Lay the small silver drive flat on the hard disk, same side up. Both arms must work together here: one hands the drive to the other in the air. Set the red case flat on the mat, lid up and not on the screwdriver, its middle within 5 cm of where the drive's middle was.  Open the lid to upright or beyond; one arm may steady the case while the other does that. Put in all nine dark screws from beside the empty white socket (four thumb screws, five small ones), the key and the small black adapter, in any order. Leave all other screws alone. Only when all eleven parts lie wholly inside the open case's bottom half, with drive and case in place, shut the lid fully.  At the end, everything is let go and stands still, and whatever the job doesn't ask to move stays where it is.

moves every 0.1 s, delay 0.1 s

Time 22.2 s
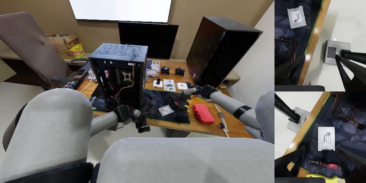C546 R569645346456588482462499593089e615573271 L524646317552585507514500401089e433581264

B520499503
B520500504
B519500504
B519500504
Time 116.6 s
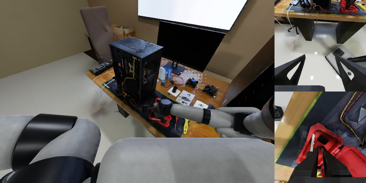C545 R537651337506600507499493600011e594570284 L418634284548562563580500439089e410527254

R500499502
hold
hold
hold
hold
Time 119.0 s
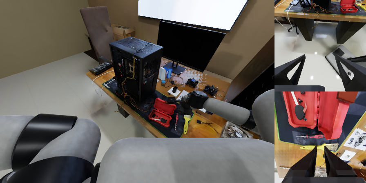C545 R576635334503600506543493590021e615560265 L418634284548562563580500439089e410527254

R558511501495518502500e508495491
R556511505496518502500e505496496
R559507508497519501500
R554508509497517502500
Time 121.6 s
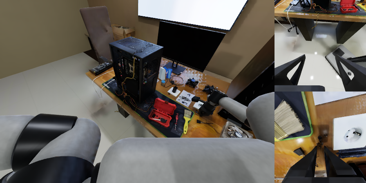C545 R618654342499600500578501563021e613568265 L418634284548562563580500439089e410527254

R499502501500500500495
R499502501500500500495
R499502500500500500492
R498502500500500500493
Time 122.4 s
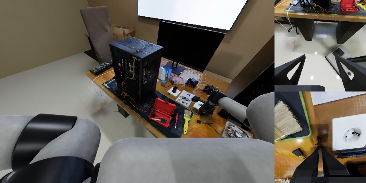C545 R618654343500600500578499563008e612569265 L418634284548562563580500439089e410527254

R499501500500500500495
R501502499500500500506
R500502499
hold
R501502499
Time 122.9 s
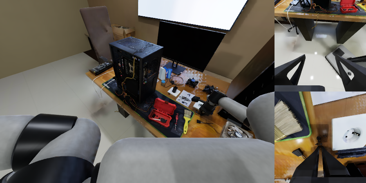C545 R618654343501600500578499563008e612569265 L418634284548562563580500439089e410527254

R500502499
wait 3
R500489499
R500476499
R487468495500494498500
R474468490501489497500
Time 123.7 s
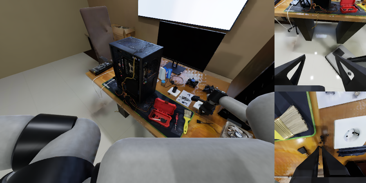C545 R615649342500600500577500564008e614567264 L418634284548562563580500439089e410527254

R456478487502483497500
R452489482501482496500
R450493480501481496500
R452488486503481496500
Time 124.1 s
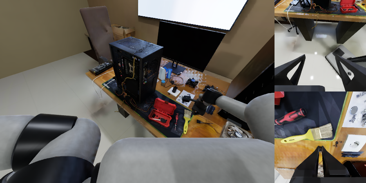C545 R595642335502600501559498580008e617561262 L418634284548562563580500439089e410527254

R452486494505481495500
R450487499505481495500
R445491507505481497500
R442493514505481497500
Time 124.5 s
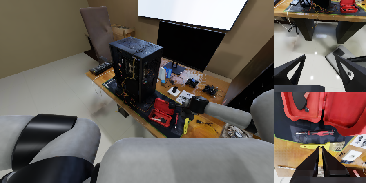C545 R576640329507600505537493592008e616559264 L418634284548562563580500439089e410527254

R443496520505481497500e474500539
R443498520504481497500e470500539
R453503523505485498500
R460510521504488499500
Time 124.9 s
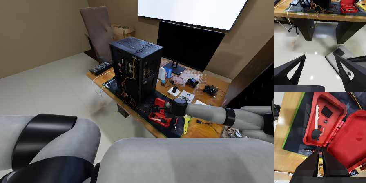C545 R549641333508599512507488599008e605561278 L418634284548562563580500439089e410527254

R481521513501494499500
R493525508
R501516506
R503505504
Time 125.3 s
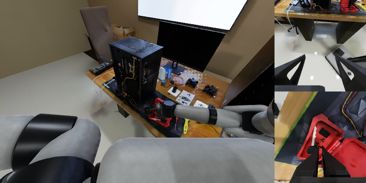C545 R542650336509599512498488599008e597566283 L418634284548562563580500439089e410527254

R501498505
R501498506
R501498505
R502498505
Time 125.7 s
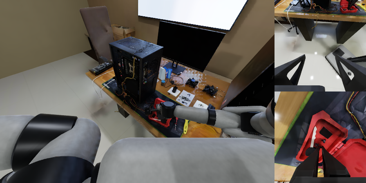C545 R542651336509599512499488599008e597567283 L418634284548562563580500439089e410527254

R502499503
R502500502
hold
hold
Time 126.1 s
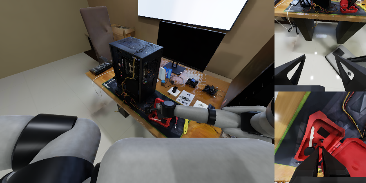C545 R542650337509599513499487599008e597567283 L418634284548562563580500439089e410527254

hold
R501501500500500500514
R501501500500500500509
hold
hold
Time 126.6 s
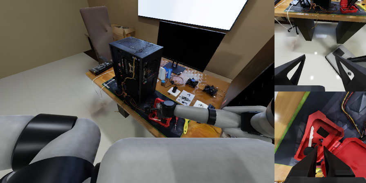C545 R542650337509599513499487599017e597567283 L418634284548562563580500439089e410527254

hold
hold
R500488496
R500474493
R523472492499496500505
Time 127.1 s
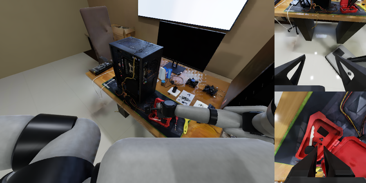C545 R542647337508599514499486599017e599565282 L418634284548562563580500439089e410527254

R546479490497491500505
R568491487496491498500
R574494489496491498500
R571496495496490499500
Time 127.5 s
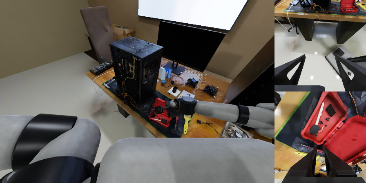C545 R558638333505599512485489598021e612551274 L418634284548562563580500439089e410527254

R568498499495490500500
R566500512496490500500
R567502520496491499500
R560502526496491500500
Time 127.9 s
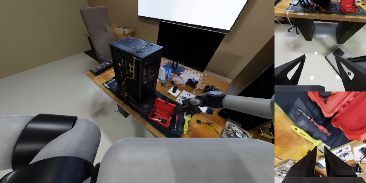C545 R584637336502600507468494595021e619538266 L418634284548562563580500439089e410527254

R556502527495490500500
R552506527495490501500
R546509526495490502500
R527522515496494501500
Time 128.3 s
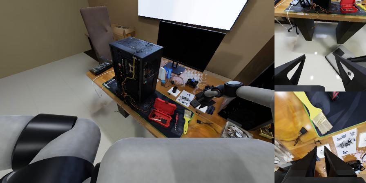C545 R609637348501600502455498589021e618541270 L418634284548562563580500439089e410527254

R508532507498498501500
R492525500498498502500
R490513499
R498502500
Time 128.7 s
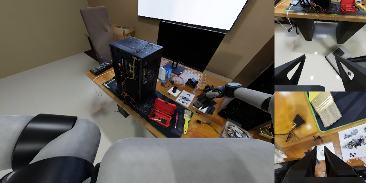C545 R615645350501600499452501588021e614549275 L418634284548562563580500439089e410527254

R499499502
R499500502
hold
hold
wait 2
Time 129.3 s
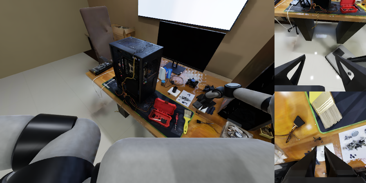C545 R615645350500600499452501587021e614550275 L418634284548562563580500439089e410527254

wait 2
R499509502
R499517504
R496519503
R495520501
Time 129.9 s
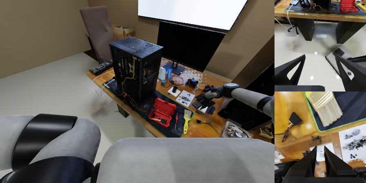C545 R615648352502600499452501587021e613552276 L418634284548562563580500439089e410527254

R496519499
R497517499
R496511499
R500500500500500500500 B500500500
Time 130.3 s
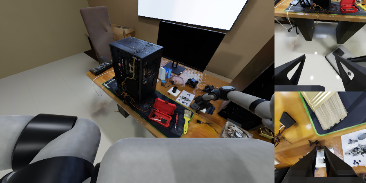C545 R615653352501600499451501587021e610556278 L418634284548562563580500439089e410527254

R500500500
hold
R502502498
R501502498
R501493497
R502485495
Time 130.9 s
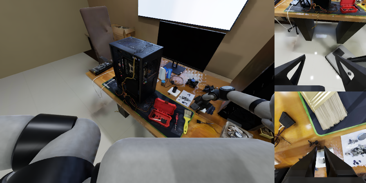C545 R615652352501600500451501587021e611555278 L418634284548562563580500439089e410527254

R504473497
R506467500
R506484503
R505507502
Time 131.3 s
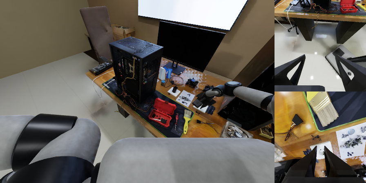C545 R615644352501600499451501587021e614549275 L418634284548562563580500439089e410527254

R498514498
R494511496
R496504499
R497502500
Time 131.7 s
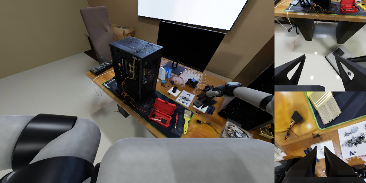C545 R617644352502600499452502588021e613550276 L418634284548562563580500439089e410527254

R497502500
R498503500
R498502500
R497502500
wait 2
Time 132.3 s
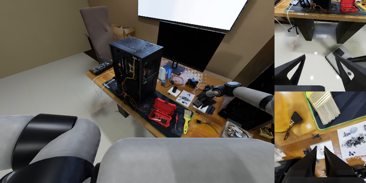C545 R616644352502600499452501588021e613550276 L418634284548562563580500439089e410527254

R497509498
R495516496
R494520494500500501500
R495521493
R499518496
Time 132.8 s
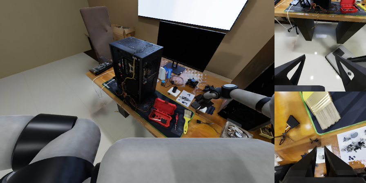C545 R613649352500600500451500587021e613552276 L418634284548562563580500439089e410527254

R500515499
R500510500
R499506499
R499503499499500501495
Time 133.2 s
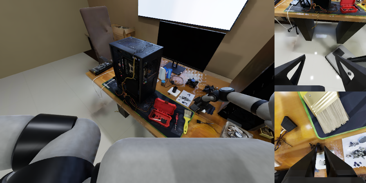C545 R613654351501600500451501587021e611555277 L418634284548562563580500439089e410527254

R499503499499500501495
R499503499500500500492
R500502498500500500493
R503502498499501500494
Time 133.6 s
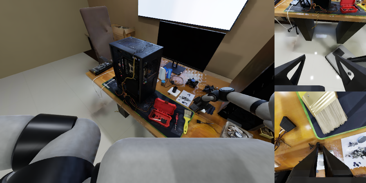C545 R613654351500600500451500587012e611556277 L418634284548562563580500439089e410527254

R503502498499501500495
R500502498500500500495
R500502498500500500495
R501501499500500500495
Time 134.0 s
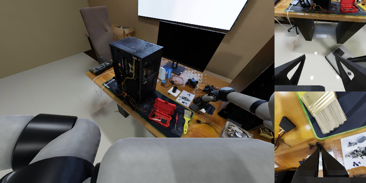C545 R613654351500600500451500587006e611556277 L418634284548562563580500439089e410527254

R502501500500500500495
R501501500500500500506
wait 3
R500487500
R500474500
R486467492502504498500
R470466487504509498500
